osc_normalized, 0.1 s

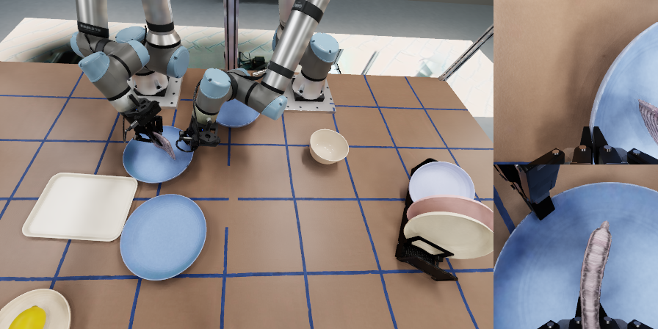R 346 -261 49, 20 34 -92, 87 -50 0, 6. L 359 -140 37, 7 -36 -93, 20 -91 36, 4. Camera 813 17 707, -50 6 -87, 2 100 6

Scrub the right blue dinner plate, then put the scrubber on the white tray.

[0.009, -0.028, 0.000, 0.000, 0.000, 0.000, 0.99, 0.000, 0.000, 0.000, 0.000, 0.000, 0.000, 0.99]
